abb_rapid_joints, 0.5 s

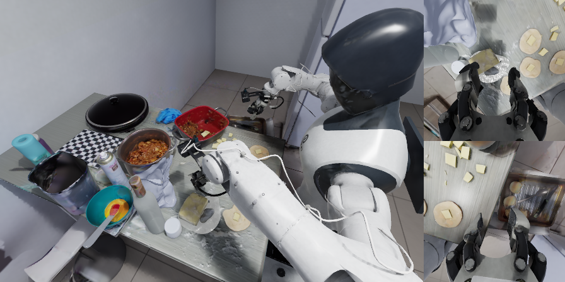R joints -38 -11 63 -129 -5 24 85, 373 -285 375, 40 17 -90, 36 -93 -2, 49. L joints 104 29 -123 -112 -29 2 -55, 438 245 469, 42 -28 -86, -55 -84 0, 50. Camera 265 591 1045, 25 -65 -71, -93 -36 0
T_ROB_R: MoveAbsJ [-38.0,-10.8,62.6,-128.6,-4.6,24.0,84.6], vmax, fine, tool0;
T_ROB_R: g_MoveTo 49.3;
T_ROB_L: MoveAbsJ [104.0,29.4,-123.4,-112.4,-29.2,1.5,-55.4], vmax, fine, tool0;
T_ROB_L: g_MoveTo 50.5;

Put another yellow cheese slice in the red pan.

T_ROB_R: MoveAbsJ [-31.9,-15.2,53.0,-126.1,-5.2,15.3,81.8], vmax, fine, tool0;
T_ROB_R: g_MoveTo 50.4;
T_ROB_L: MoveAbsJ [93.9,18.5,-119.7,-111.5,-24.8,-3.8,-66.8], vmax, fine, tool0;
